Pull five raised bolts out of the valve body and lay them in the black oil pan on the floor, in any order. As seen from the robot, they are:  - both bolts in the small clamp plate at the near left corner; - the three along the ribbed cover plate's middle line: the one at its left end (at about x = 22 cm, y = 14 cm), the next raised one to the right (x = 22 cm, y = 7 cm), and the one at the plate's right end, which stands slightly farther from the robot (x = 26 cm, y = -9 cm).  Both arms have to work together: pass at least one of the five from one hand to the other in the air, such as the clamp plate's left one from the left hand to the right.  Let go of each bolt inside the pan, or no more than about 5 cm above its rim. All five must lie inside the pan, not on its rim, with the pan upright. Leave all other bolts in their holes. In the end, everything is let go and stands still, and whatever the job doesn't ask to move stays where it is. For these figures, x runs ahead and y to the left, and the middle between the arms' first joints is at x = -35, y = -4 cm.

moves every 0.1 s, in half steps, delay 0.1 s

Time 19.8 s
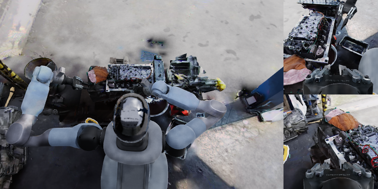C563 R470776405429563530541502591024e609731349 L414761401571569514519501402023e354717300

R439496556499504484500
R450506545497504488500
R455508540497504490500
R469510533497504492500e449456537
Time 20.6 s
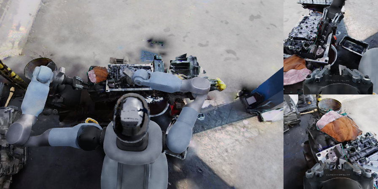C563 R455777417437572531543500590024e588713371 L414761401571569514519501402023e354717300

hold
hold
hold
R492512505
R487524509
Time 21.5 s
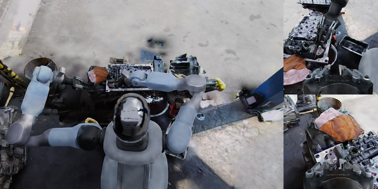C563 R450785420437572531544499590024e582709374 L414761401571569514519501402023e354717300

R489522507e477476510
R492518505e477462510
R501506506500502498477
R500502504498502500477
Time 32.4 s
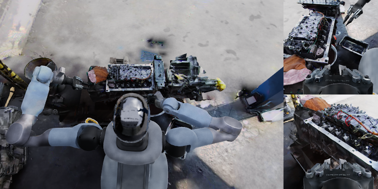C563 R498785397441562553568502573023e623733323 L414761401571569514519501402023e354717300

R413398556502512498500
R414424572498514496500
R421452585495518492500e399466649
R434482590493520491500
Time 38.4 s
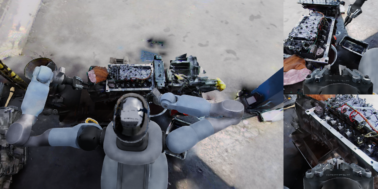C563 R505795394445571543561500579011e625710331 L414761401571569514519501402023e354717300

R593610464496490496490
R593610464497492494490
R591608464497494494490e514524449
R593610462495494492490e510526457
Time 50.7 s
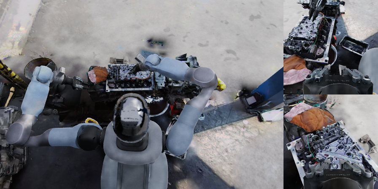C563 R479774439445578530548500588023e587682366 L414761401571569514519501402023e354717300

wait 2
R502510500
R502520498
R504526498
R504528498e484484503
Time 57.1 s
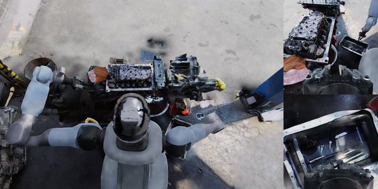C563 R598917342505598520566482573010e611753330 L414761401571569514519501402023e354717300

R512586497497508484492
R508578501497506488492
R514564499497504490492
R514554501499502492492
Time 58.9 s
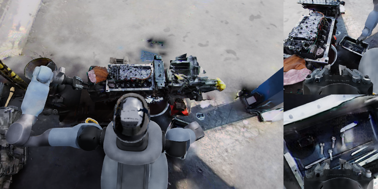C563 R599940342515597517568477570024e595774326 L414761401571569514519501402023e354717300

R500480500502498504500
R500460500503496508500
R498436504503492514500
R485422509506490520500
R477404510508488525500
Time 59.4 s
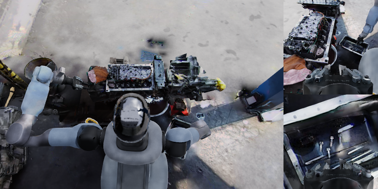C563 R600928342506598520566481573024e606763325 L414761401571569514519501402023e354717300

R467392513508484527500e586402472
R460380522509482531500e581398459
R449374533511484535500
R442376543511484535500
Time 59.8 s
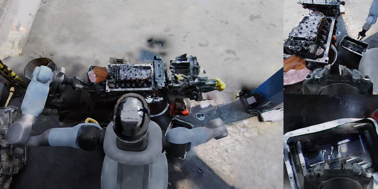C563 R594905345482595526559489580024e621744320 L414761401571569514519501402023e354717300

R436380544511482533500
R432384550513482533500e532436455
R430388552511482533500e524450454
R431390556511484531500
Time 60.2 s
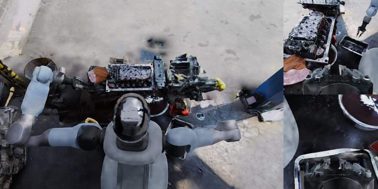C563 R581882353456586527549497587024e628730313 L414761401571569514519501402023e354717300

R429388558513484529500
R431388558512484527500
R431388558510484525500
R431388558508486519500
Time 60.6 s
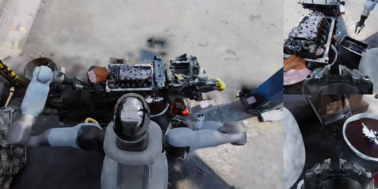C563 R569862362439575527540500591024e631724308 L414761401571569514519501402023e354717300

R431388558508488517500e506482473
R429386556507490515500e506486471
R431388554505492512500
R428388551505492508500
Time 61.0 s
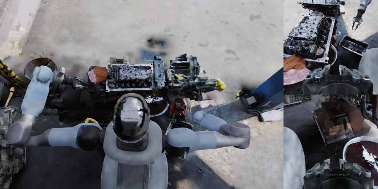C563 R554838373428566523532502595024e632719304 L414761401571569514519501402023e354717300

R429384556505492506500
R428384553502494502500
R430384552504496498500
R428382551504496496500
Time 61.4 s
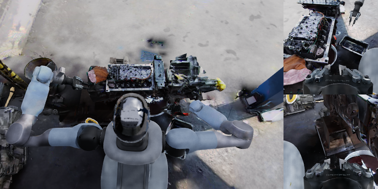C563 R541816384428566521529501596024e632717305 L414761401571569514519501402023e354717300

R428382551501496494500e496512520
R424382551501496492500e493520537
R424384549501498492500
R426386549499496490500
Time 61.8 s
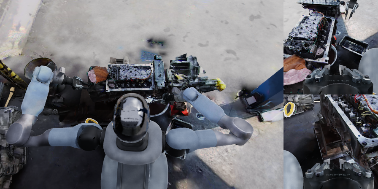C563 R528794394432571520529501596024e630717312 L414761401571569514519501402023e354717300

R429384554501496490500
R442392573501498484500
R458402590496500476500
R479424608495500466500e409282634
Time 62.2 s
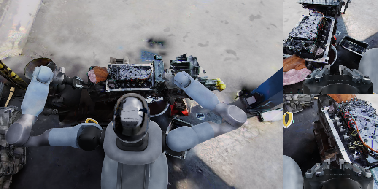C563 R516776404438577516527502596024e624712329 L414761401571569514519501402023e354717300

R509444628494502454500e376272623
R528456636498502454500e362322600
R531468628499504462500
R531494600495504470500
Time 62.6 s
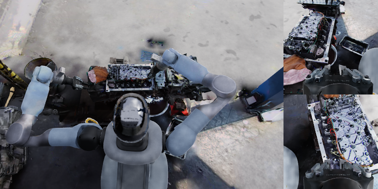C563 R516766427463592510526500597024e600677354 L414761401571569514519501402023e354717300

R526504588498504476500e402462551
R526514570499502484500e419472537
R525516558499502486500
R524516544499502490500
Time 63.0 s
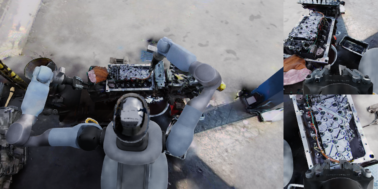C563 R520768441476597507527499596024e583671363 L414761401571569514519501402023e354717300

R515516535499500492500
R510510519e471492509
R501502508e482488502
R502498504
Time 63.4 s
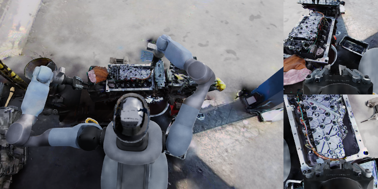C563 R522771445479597506527500596024e578671366 L414761401571569514519501402023e354717300

R500498504
R500498502
hold
R498512500
R498528500
R494544497
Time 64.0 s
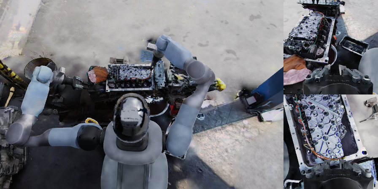C563 R522773445479598507527498596024e577671367 L414761401571569514519501402023e354717300

R492550497e487510511
R492544499e483504510
R496538500
R496526500
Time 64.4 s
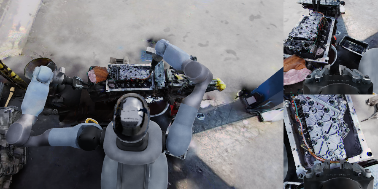C563 R521782445479597507527499596024e575673368 L414761401571569514519501402023e354717300

R496518500
R496508500500500500477
R496504500500500500477e488490499
R496500500502500500486e490488499
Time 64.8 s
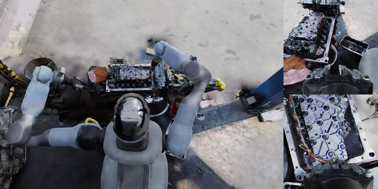C563 R520784445478597507528500596010e575674369 L414761401571569514519501402023e354717300

R498500500502498500491
R498500500500498500491
R498500500500500500491
R498492500
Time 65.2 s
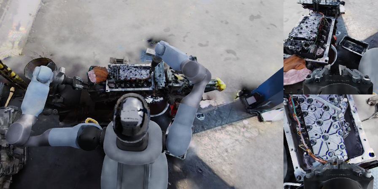C563 R521784445478597507528499596010e574673369 L414761401571569514519501402023e354717300

R498486500
R498472500
R498462500
R498454502e485466487
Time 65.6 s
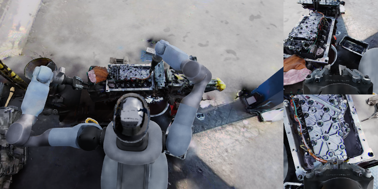C563 R520781445479597507528499596010e573672368 L414761401571569514519501402023e354717300

R498452502e483464487
R500470504
R500488502
hold
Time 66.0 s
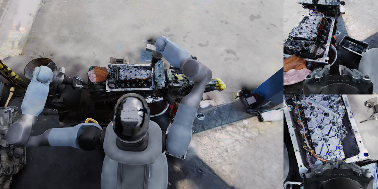C563 R520774445478597507528499596010e572667366 L414761401571569514519501402023e354717300

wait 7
R495482490
R490466479
R484454459503500506491
R483454441503500510491
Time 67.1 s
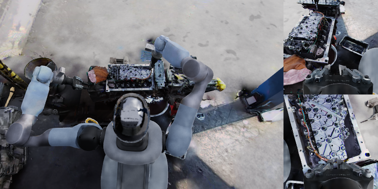C563 R518768441478597508528498596010e576663361 L414761401571569514519501402023e354717300

R486480409506502520491e576462433
R484504387509502529491e607480418
R498532362507502534491
R497542356507502536491
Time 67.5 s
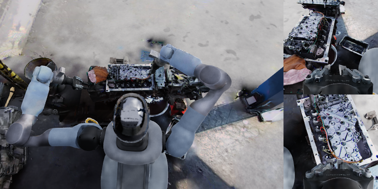C563 R517767423460590516531497595010e594661347 L414761401571569514519501402023e354717300

R514564364505502532491
R530580381504504526491
R548598407502506518491
R556606427501504512491
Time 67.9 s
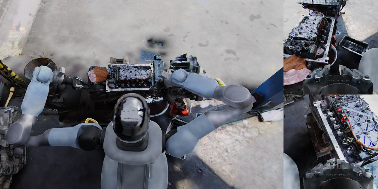C563 R523782400445580522535498594010e617674330 L414761401571569514519501402023e354717300

R565610444501506510491e563596440
R568610450499508510491e557600437
R568610452499508508491
R572610453501508506491
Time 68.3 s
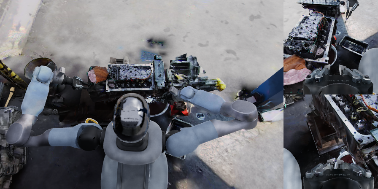C563 R535801391441577525537498593010e627689320 L414761401571569514519501402023e354717300

R576614453500510504491
R578616453498510500491e517558466
R576614453498510496491e512554475
R577612457498510496491
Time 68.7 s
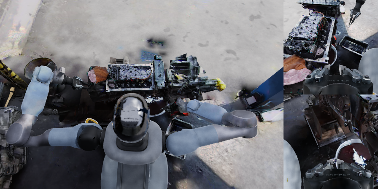C563 R551826381442576530543498590010e630700314 L414761401571569514519501402023e354717300

R576612455495510492491
R582616453495510486491
R578614451495510484491e499542512
R578616449494512482491e497548512
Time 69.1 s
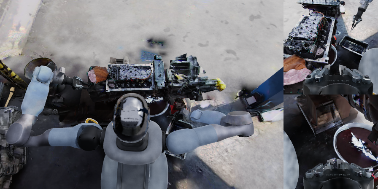C563 R565848373449580531549497587010e630707317 L414761401571569514519501402023e354717300

R578614451492514481491
R576614449490512479491
R574610453492512475491
R576612451492512473491e486564519
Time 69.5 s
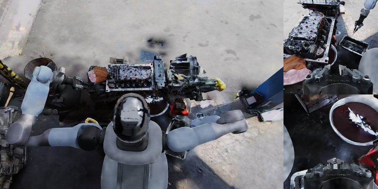C563 R581871364466588532557492582010e628718323 L414761401571569514519501402023e354717300

R574612449492512475491e485572511
R578612451492514475491
R572614453490514473491
R565618460489512471491
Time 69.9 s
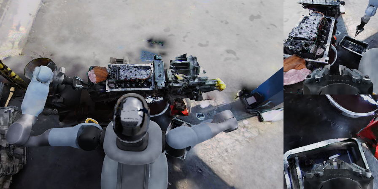C563 R596894354486595528563486576010e622733328 L414761401571569514519501402023e354717300

R548620472492512473491e455604510
R534618481494512474491e447610497
R521610490494512478491
R512602497494508480491
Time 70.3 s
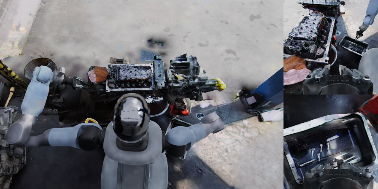C563 R601917350505597522566480572010e611753331 L414761401571569514519501402023e354717300

R512586503497506484491
R516576501497506486491e440578479
R518564498497506488491e447566473
R512556499499504492491
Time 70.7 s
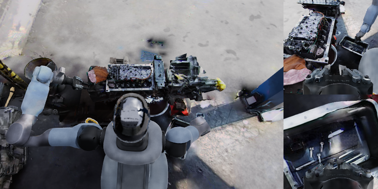C563 R601932350514597519567476570010e600767331 L414761401571569514519501402023e354717300

R512542499
R514532499
R514516501502500498515
R508504499500500500515
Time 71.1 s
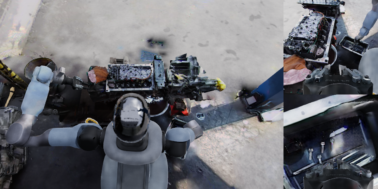C563 R602940350516597519567475570012e591776328 L414761401571569514519501402023e354717300

R504500498500502500512
R504500500
R506500499
R504500498
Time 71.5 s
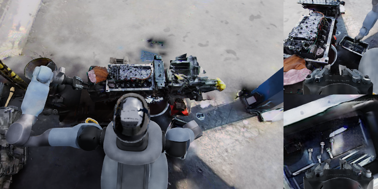C563 R602940350516597519567475569024e592776327 L414761401571569514519501402023e354717300

R504500498
R504500498
R504500498
R502500498
R502500498
R504500496
R504500496
R504500498
R504500498
R504500498
R504500498
R504500498
R502500498
hold
R502482498
R504464496
R502442498
R494430497
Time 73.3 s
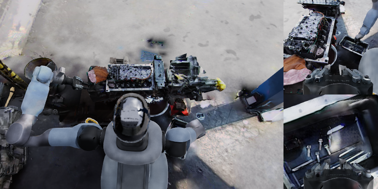C563 R605933349518596519568474569024e598769328 L414761401571569514519501402023e354717300

R490418495
R489410493
R489414493e568428476
R487420493e559436467
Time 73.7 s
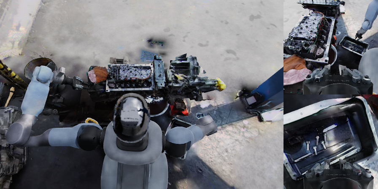C563 R606916348518597519567474570024e611755328 L414761401571569514519501402023e354717300

R488430497
R488436501
R492446503
R496456498
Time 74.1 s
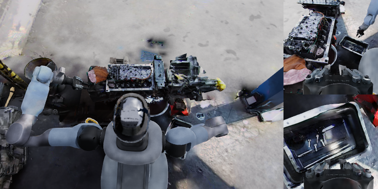C563 R606903347517597519568474569024e620745324 L414761401571569514519501402023e354717300

R494476501
R496492502
R496498502
hold
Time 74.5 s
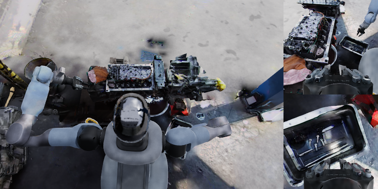C563 R605900347517597519568475569024e622742323 L414761401571569514519501402023e354717300

hold
hold
hold
hold
